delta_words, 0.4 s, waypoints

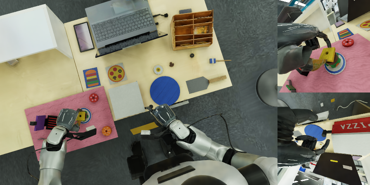R 69 1166 -48, -34 94 7, -53 -25 81, 71, tips 23 94 133, 19 171 137, 2 107 74, -20 110 78, -39 109 74. L -306 1194 -54, 5 100 0, -2 0 -100, 44, tips 55 -107 118, 61 -158 129, 28 -105 68, 7 -114 72, -12 -119 68. Camera 1263, 0 100 6, 100 0 0

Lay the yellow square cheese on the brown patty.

R up 1 tipaway 0 open 2t500500500i500499500 L right 2 down 5 near 1 tipaway 0 open 9t500500500i500499500
